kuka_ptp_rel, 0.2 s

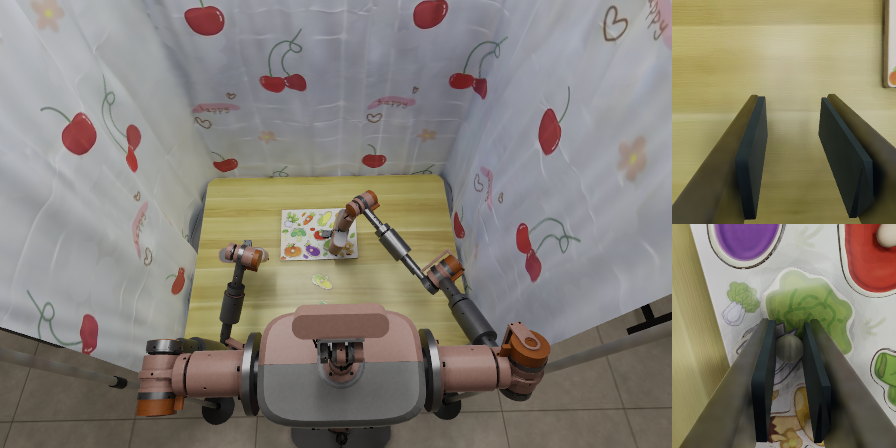R joints 152 -103 -131 -44 40 90 -40, 515 19 41, 4 23 -97, 98 -20 -1, 12. L joints -96 -100 116 -123 16 114 -17, 448 308 90, 34 0 -94, 0 -100 0, 25. Camera -122 6 1382, 48 0 -88, -2 -100 -1

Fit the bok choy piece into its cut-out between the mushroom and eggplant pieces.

R: PTP_REL {A1 -0.30, A2 -0.21, A3 -0.33, A4 1.23, A5 -0.08, A6 -1.36, A7 -0.39}
R: GRIP(7.8)
L: GRIP(26.0)
